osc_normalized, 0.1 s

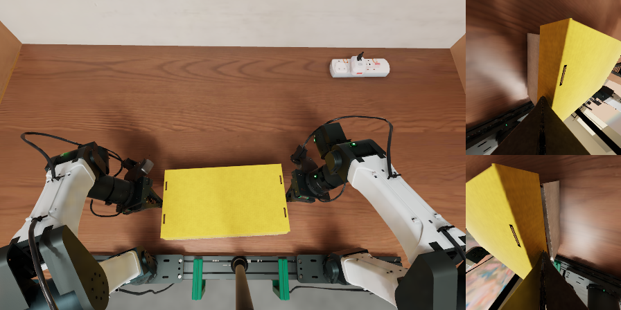R 181 -126 110, -20 50 -84, -5 -87 -50, 0. L 165 214 104, -10 -62 -78, 17 -78 60, 0. Camera 65 30 790, 32 -1 -95, 0 -100 1

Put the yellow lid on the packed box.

[0.003, 0.001, -0.018, 0.002, -0.005, -0.002, 1.00, 0.005, 0.002, -0.016, 0.000, 0.000, 0.000, 1.00]
